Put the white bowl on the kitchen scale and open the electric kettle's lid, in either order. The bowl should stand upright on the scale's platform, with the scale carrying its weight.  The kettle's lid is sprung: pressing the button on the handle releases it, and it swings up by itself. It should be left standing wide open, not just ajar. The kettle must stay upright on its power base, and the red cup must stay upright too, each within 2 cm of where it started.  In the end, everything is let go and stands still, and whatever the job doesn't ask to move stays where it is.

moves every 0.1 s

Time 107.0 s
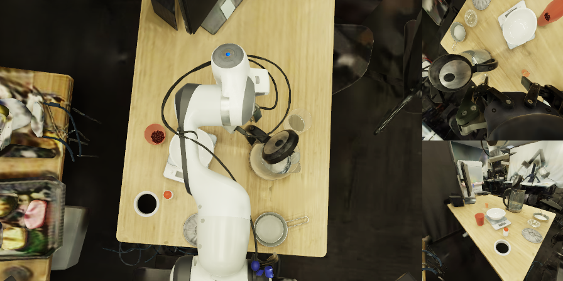C582 R519791313515598485427521566089e503723203

hold
hold
hold
hold
hold
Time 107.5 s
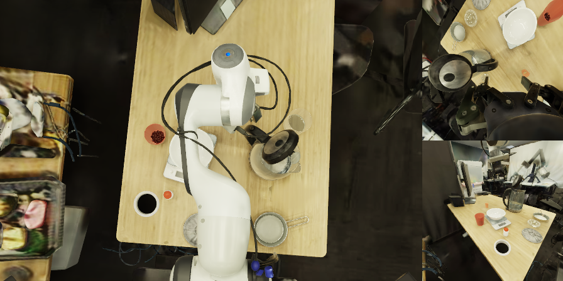C582 R519791313515598485427521566089e503723203

done
